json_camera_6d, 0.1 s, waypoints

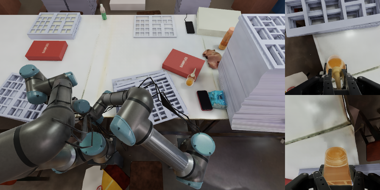R -537 78 1034, -69 6 72, -41 79 -46, 59. L -540 41 973, 1 50 86, 35 -81 47, 26. Camera 984, -1 -51 -86
{"right": {"position": [-0.537, 0.078, 1.034], "rotation": [0.594, 0.615, 0.518, -0.415, 0.786, -0.458], "gripper": 0.059}, "left": {"position": [-0.540, 0.041, 0.973], "rotation": [-0.936, -0.301, 0.182, 0.352, -0.811, 0.468], "gripper": 0.026}}

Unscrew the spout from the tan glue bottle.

{"right": {"position": [-0.536, 0.078, 1.034], "rotation": [0.595, 0.615, 0.517, -0.417, 0.786, -0.456], "gripper": 0.021}, "left": {"position": [-0.540, 0.041, 0.974], "rotation": [-0.957, -0.246, 0.151, 0.288, -0.829, 0.479], "gripper": 0.000}}
